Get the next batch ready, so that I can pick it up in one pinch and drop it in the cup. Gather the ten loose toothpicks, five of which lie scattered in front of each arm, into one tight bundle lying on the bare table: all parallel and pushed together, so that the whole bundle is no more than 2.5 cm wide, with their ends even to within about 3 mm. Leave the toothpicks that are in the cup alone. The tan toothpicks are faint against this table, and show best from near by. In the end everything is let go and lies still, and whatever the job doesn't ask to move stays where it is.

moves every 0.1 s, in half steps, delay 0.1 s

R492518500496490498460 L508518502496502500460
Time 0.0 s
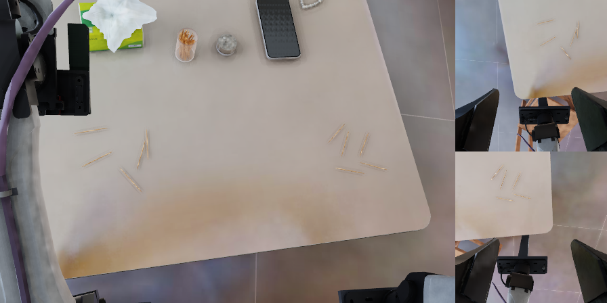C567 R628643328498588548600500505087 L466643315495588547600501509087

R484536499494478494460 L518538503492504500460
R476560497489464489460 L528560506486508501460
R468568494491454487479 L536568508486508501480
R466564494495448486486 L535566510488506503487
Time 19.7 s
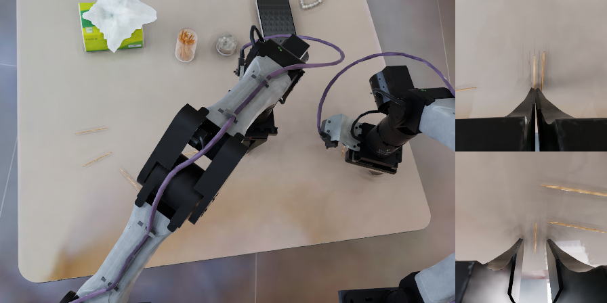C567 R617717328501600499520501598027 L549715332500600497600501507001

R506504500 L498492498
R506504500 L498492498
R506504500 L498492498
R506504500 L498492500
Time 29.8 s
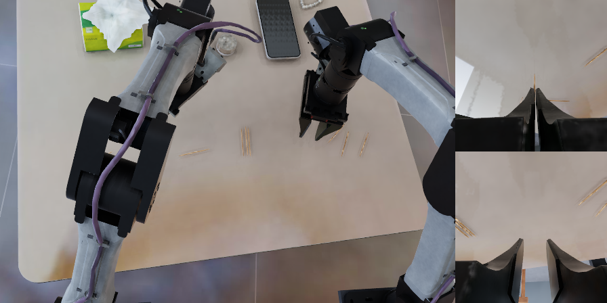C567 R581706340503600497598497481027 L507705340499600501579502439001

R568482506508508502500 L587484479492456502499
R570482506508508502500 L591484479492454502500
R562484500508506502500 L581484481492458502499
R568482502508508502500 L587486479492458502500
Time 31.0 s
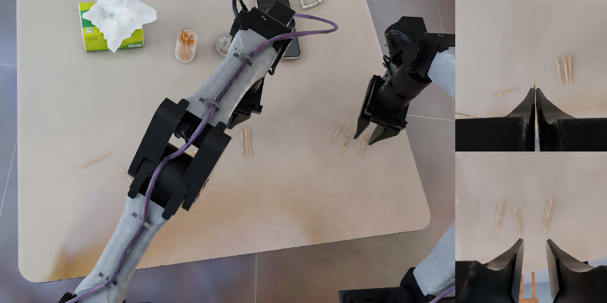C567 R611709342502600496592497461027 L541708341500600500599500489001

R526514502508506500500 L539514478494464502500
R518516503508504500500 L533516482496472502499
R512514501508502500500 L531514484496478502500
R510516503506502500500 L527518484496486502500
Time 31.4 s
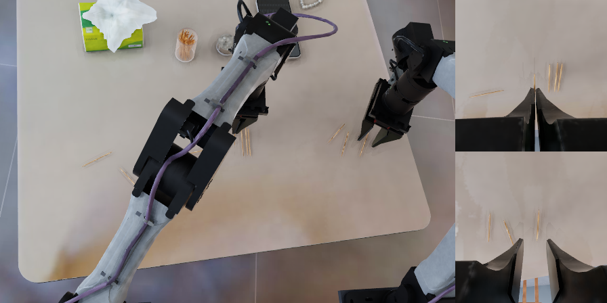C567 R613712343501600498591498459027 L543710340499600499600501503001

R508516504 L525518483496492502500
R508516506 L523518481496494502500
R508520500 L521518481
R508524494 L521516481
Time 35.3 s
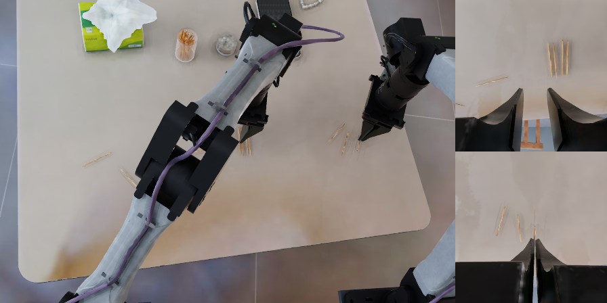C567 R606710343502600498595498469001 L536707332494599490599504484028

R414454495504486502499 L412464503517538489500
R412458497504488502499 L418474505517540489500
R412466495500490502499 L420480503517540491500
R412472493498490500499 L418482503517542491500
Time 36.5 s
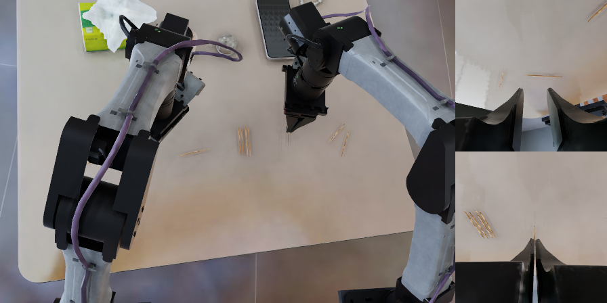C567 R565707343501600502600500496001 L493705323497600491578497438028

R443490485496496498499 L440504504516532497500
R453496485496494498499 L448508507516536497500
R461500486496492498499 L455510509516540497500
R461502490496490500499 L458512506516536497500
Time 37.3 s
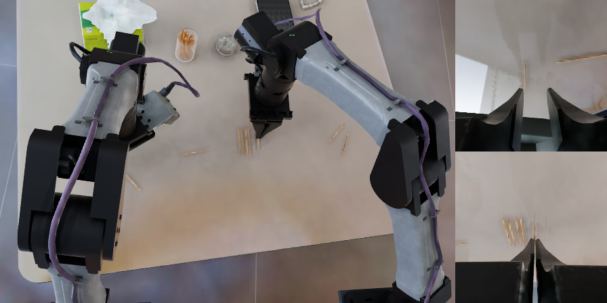C567 R554713341502600500600498504001 L480712320498600492557495418028

R486502497 L491508519514506499500
R488502497 L491510519514502499500
R488502495 L491514514510500501500
R490504493 L492518506508500500500
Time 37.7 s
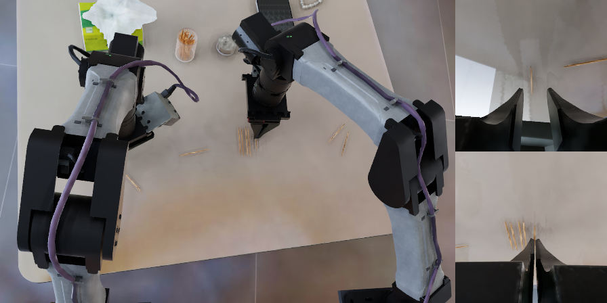C567 R553714342501600501600499505001 L479713322498600495554497416028

R492504492 L494520502506500500500
R493504490 L494522498
R492500492 L494518500
R492498492 L494514502
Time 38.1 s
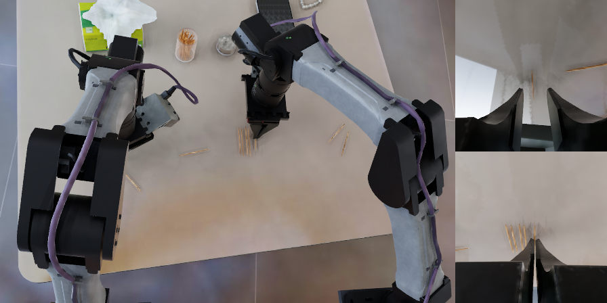C567 R553715342501600501600499505001 L479715322498600496554498416028

R492498492 L494512502
R492496492 L494510502
R492496492 L494510500
R492496494 L494510500
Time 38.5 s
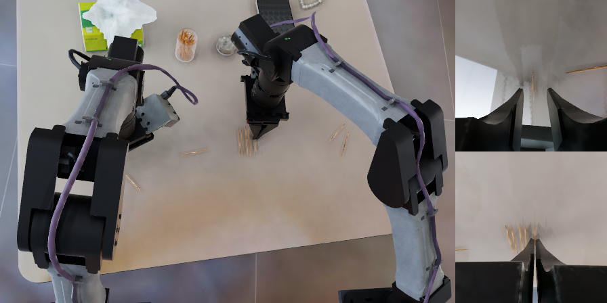C567 R553715341501600501600499506001 L479715322498600497554498416028

R496494496 L494508500
R498494498 L494502504
R500492500 L496502504
R500492500 L496502504
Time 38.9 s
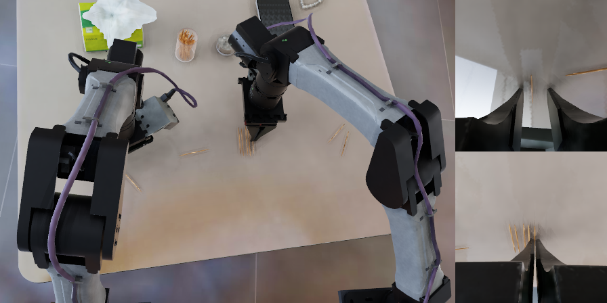C567 R552716341501600500600499506001 L479716322498600496554498416028

R502494500 L496502504
L496502504
L496502504
L496502504
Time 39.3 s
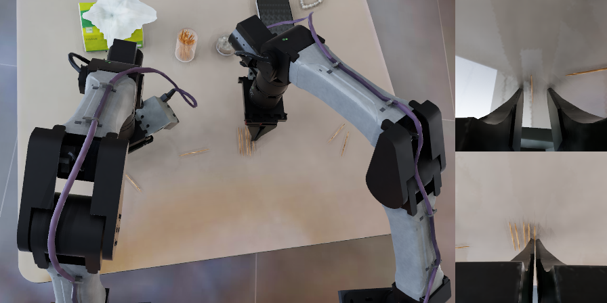C567 R552715341501600500600499506001 L479716322498600496554498416028

L496502504
L496502504
L496502504
R500498502502500500527 L496502504504500500472
R500498502502500500527 L496500502504500500472
R500498502502500500521 L500500496500500498487
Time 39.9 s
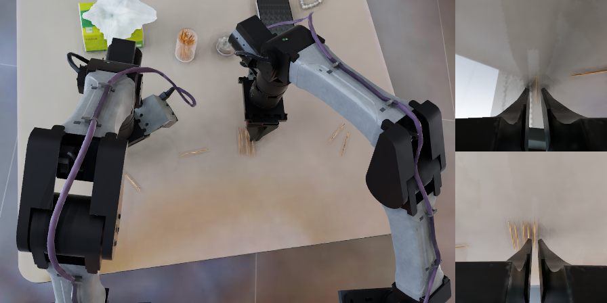C567 R552715341501600500600499506026 L478716322497600498554500416001

hold
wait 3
R500476502 L502474498
R500454502 L502450498
R502442502502504500500 L506430498500490498500
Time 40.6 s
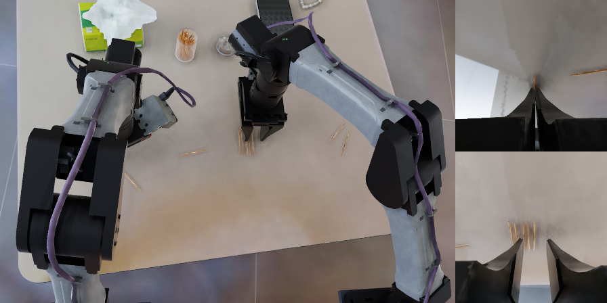C567 R552714341501600500600499506028 L478716322497600498554500416001

R508440498500508500500 L510412501502480500500
R530448494498514498500 L534410508504466500500
R548448495498518498500 L556420505502454500500
R562452498502522500500 L578442505498452500500
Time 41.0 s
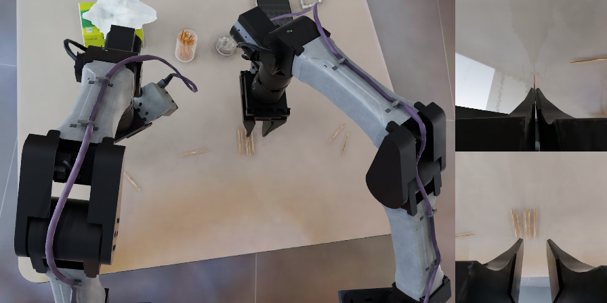C567 R553709341502600499600498505028 L480708325498600500563502422001

R580456501502524500500 L596458504496454500500
R582468503502522500500 L598476502492454500500
R576478508504520502500 L596486500490454499500
R572484508506518502500 L596488502490452499500
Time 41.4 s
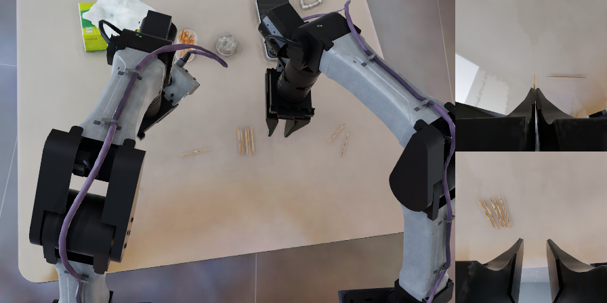C567 R565706340503600497600497495028 L494705328498600501576502434001

R568486510508516504500 L596484504494454500500
R567482514510516505500 L598484504494454500500
R569482516512514505500 L600484504494454500500
R569482516510514505500 L598484504492456502500
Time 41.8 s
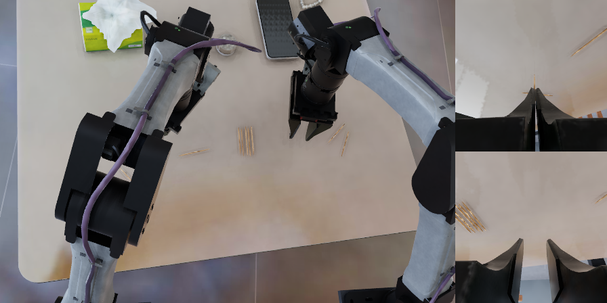C567 R576706340503600496599496487028 L508705332499600501586502449001

R569484514510512505500 L598484502492456502500
R571484514510512505500 L598486500492454502500
R570486510510512503500 L594486497492454502500
R572494510510512503500 L594492497492456502500
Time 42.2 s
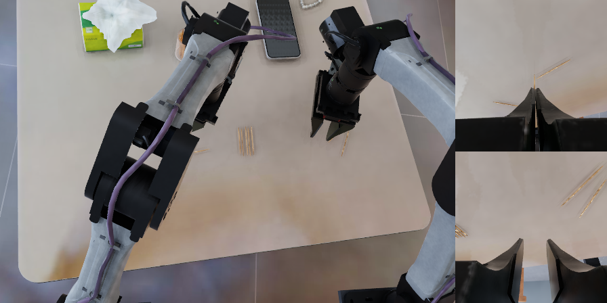C567 R587705341502600496598497479028 L523705336499600501594501465001

R572502510510512503500 L594496496492456502500
R572508510508512502500 L592500495492456502500
R563514512510514503500 L587510493490452503500
R553516513510514501500 L573514490490452503500
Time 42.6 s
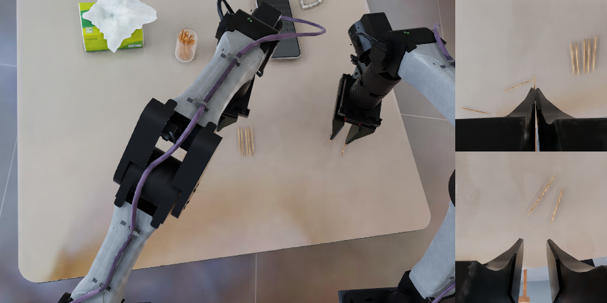C567 R598708341502600495596497472028 L537706339500600501598500483001

R537512510510510501500 L553514485490458503500
R525514512512508501500 L537516478492462504500
R519516511512508501500 L529514480494468502500
R516514509510508501500 L525512483494476502500
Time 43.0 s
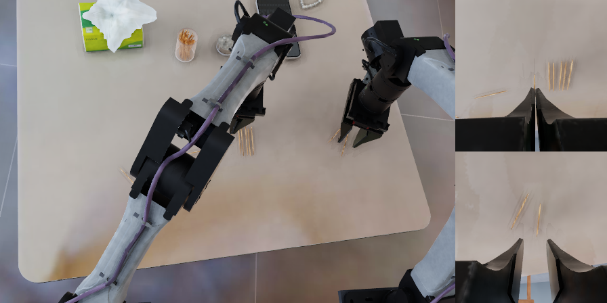C567 R602713340502600495595497468028 L542710340500600499600500500001

R511510515510506503500 L521516483496484502500
R509508519510506503500 L519518485496490502500
R509512517508504500500 L519520485496494502500
R509516511506504500500 L519516487
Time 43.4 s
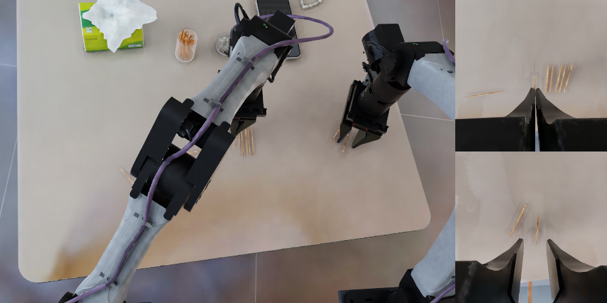C567 R602714342501600499595499467028 L542711339499600498600501506001

R510520505 L519518487
R510522499 L517518485
R510522497 L519516487
R510518499 L519512487
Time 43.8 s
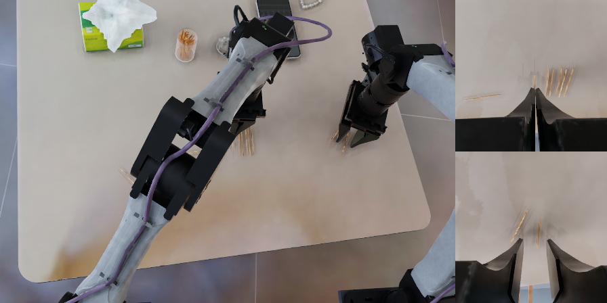C567 R602716342501600500595499467028 L542713339499600498600501506001

R510514501 L519510487
R510510503 L519510487
R510510501 L517510487
R510508501 L515508487
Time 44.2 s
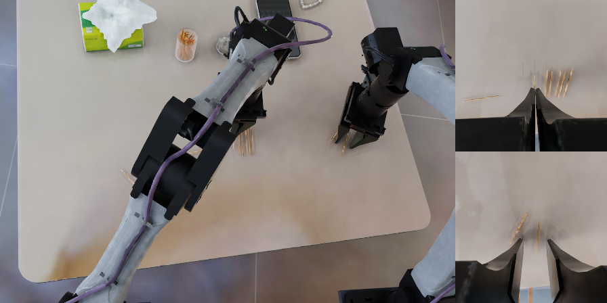C567 R603717342501600500594499467028 L543714339499600498600501506001

R506504500 L508502492
R504504500 L504496498
R504504500 L500496500
R504504500 L498496500
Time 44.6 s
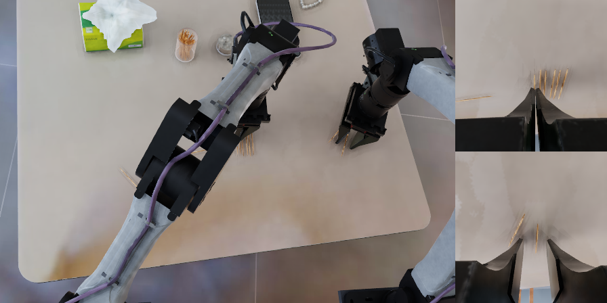C567 R603717342500600500594500467028 L545715338499600497600501507001

R504504498 L498496500
R504504498 L498496500
R504504498 L498496500
R504504498 L498496500
R504504498 L498496500
R504504498 L498496500
R504504498 L498496500
R504504498498502498472 L498496500500500500528
R504504498498502498472 L498496500500500500528
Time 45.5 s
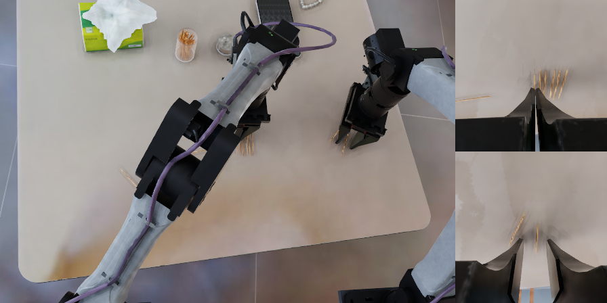C567 R604717342501600500594499466015 L545715338499600497600501507007

R498504500500500500486 L498496500500500500520
R492504504
R492504502
R492504504
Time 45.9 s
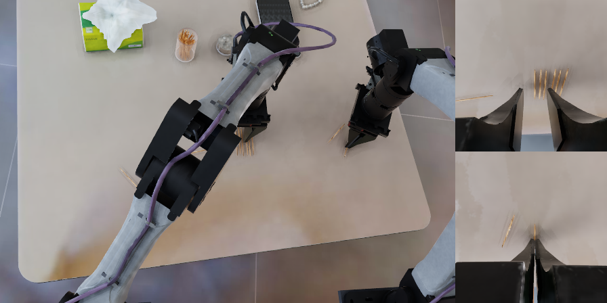C567 R605717342501600499594498465001 L545714337499600497600502507028

R492504504
R494480502 L500476502
R494454502 L502454502
R490436503502496500500 L498442500500494500500
R486416505502492500500 L490446491498486502500
R466412500502484500500 L463460474496474504500
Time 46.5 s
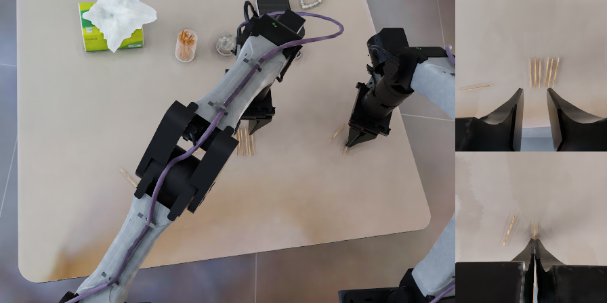C567 R604714343501600500594499466001 L546707339500600499600500508028

R448416491500478500500 L446462465496466502500
R431434482498478500500 L424464462500464500500
R423446479498478500500 L417464473506464496500
R425456482496482500500 L423476481512468495500
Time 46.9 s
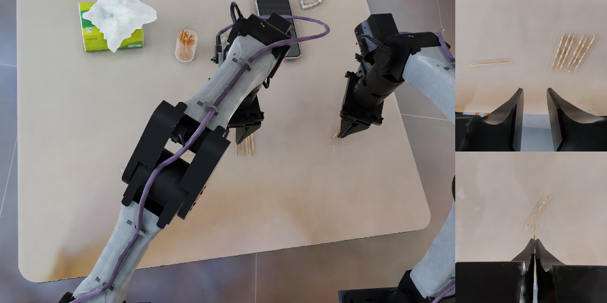C567 R594708344501600502597500476001 L535704330496600491597506522028

R427464482496486500500 L427488484512470495500
R427470486494488500500 L429496484514472495500
R427482482492488498500 L429496486514472495500
R425488482490488495500 L427494486514472495500
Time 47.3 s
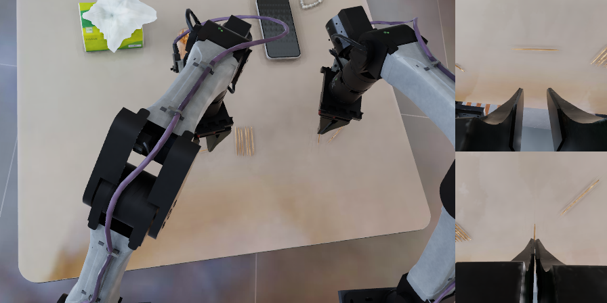C567 R582705343500600504599501485001 L522703324497600491593506535028

R425486480492488496500 L427492484514472495500
R427484482492488496500 L427494482514472497500
R429488482492490498500 L427504480512474497500
R431496482492490496500 L427516478512474499500
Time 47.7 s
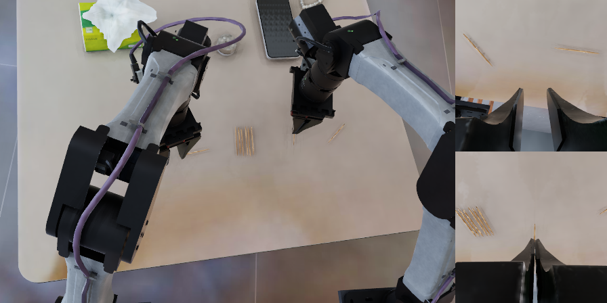C567 R568706343499600504600501493001 L510702319499600492588505548028

R431502480492490496500 L425524478512474499500
R455498481492492496500 L449518489512482499500
R461502482492490496500 L454520495514480499500
R469506484492490496500 L460524500514478499500
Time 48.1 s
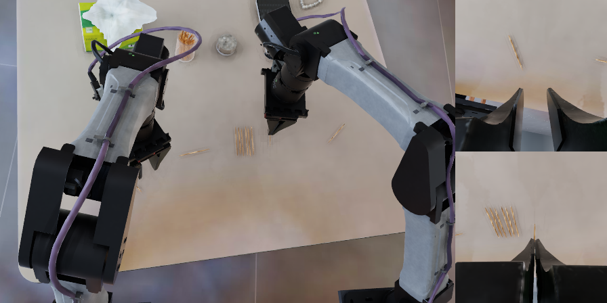C567 R559708341499600503600501499001 L500705315500600492582505558028

R471508486494490496500 L462524494512478499500
R477516485494488496500 L472528500512478501500
R485516487494488496500 L484528507512482501500
R490512493496490498500 L490524507512486501500
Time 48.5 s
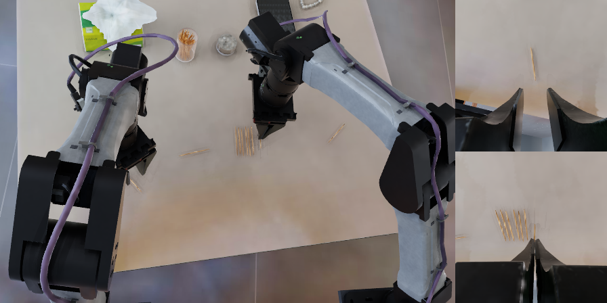C567 R555712340500600501600500503001 L496709312500600492576505565028

R492510498498492498500 L491524514512488501500
R492506500498494500500 L493522516510492501500
R494506496498494500500 L495522516510494501500
R496508494496494498500 L493526510508494500500
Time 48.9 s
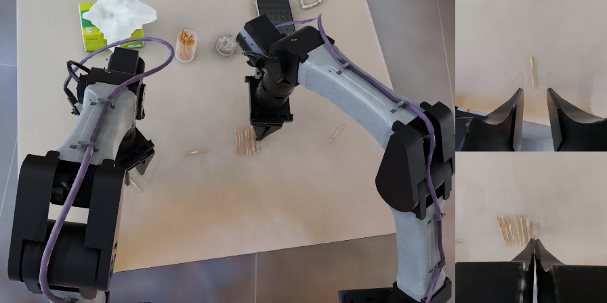C567 R554714341500600502600500504001 L496711314501600495574503567028

R498508492496494498500 L494530504504494500500
R501508490496494498500 L492532500502494500500
R501508490496494496500 L492532498
R501506488494494496500 L494528498
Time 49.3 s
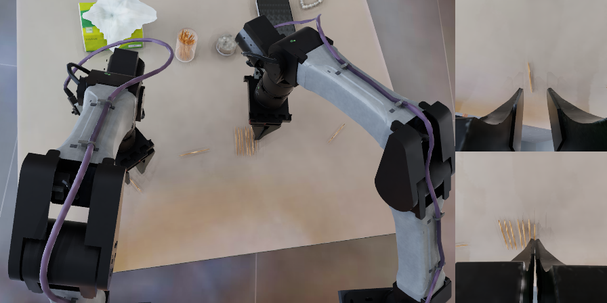C567 R554715341500600502600500504001 L495713314501600496574502567028

R501502490496494498500 L494524498
R499502490494494498500 L494520500
R501502490494494498500 L494520500
R501500490494494496500 L494520498
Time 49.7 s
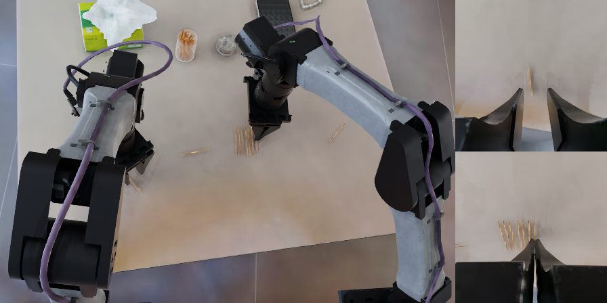C567 R554715341500600502600500504001 L495714314501600497574502567028

R500496492496496498500 L494520498
R500490494 L496516498
R500488498 L498508502
R502490500 L500502504
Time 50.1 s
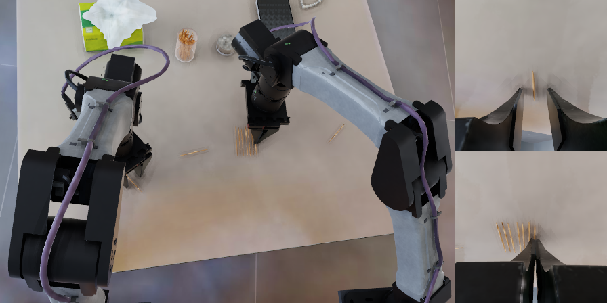C567 R554716339501600500600499506001 L495716313501600496573502569028

R500492502
R500494500
R500494500
R500496502
